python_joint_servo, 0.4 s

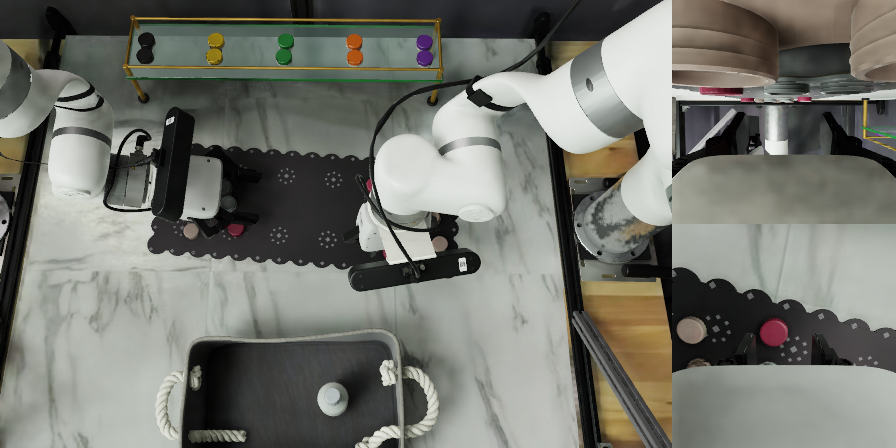R joints 6 0 -32 3 32 261, -40 -155 52, 0 1 -100, -20 98 1, 46. L joints 8 15 -24 187 60 -180, 40 62 39, -1 -94 -34, 100 -1 0, 66. Camera -340 -81 978, 34 1 -94, 1 -100 -1
right.servo_j([0.113, 0.008, -0.559, 0.057, 0.561, 4.549])
right.gripper.move(0.046)
left.servo_j([0.139, 0.259, -0.412, 3.258, 1.049, -3.145])
left.gripper.move(0.066)

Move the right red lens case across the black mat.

right.servo_j([0.096, 0.015, -0.543, 0.059, 0.541, 4.534])
